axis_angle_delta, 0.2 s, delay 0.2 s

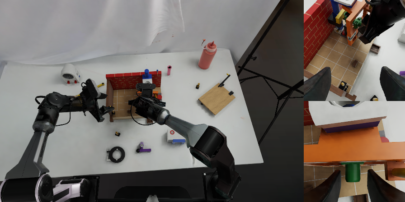R 372 7 126, 50 -3 -87, -8 -100 -2, 33. L 318 172 241, 33 -61 -72, -88 -48 1, 61. Camera -7 -10 940, 42 0 -91, -3 -100 -1

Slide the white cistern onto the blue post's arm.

right position: -1.9 0.3 5.5; rotation: 0.62 -0.79 0.05 4.0; gripper: 4.7
left rotation: -0.67 0.65 0.36 0.1; gripper: 6.2
